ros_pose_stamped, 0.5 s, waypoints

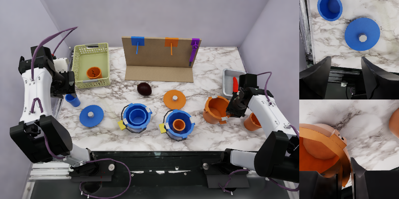R 236 -358 94, 29 -19 -94, -52 -85 1, 14. L 288 406 199, 33 6 -94, 14 -99 -1, 55. Camera -109 44 852, 49 -1 -87, -1 -100 0
right_pose: {position: {x: 0.2355, y: -0.3576, z: 0.0936}, orientation: {x: 0.948, y: -0.265, z: 0.168, w: 0.054}}
right_gripper: {position: 0.0136}
left_pose: {position: {x: 0.2875, y: 0.4057, z: 0.1987}, orientation: {x: -0.983, y: -0.068, z: -0.168, w: 0.017}}
left_gripper: {position: 0.0555}

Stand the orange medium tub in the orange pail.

right_pose: {position: {x: 0.2365, y: -0.3576, z: 0.0968}, orientation: {x: 0.947, y: -0.265, z: 0.172, w: 0.053}}
right_gripper: {position: 0.0321}
left_pose: {position: {x: 0.2875, y: 0.4058, z: 0.1987}, orientation: {x: -0.983, y: -0.068, z: -0.168, w: 0.017}}
left_gripper: {position: 0.0557}
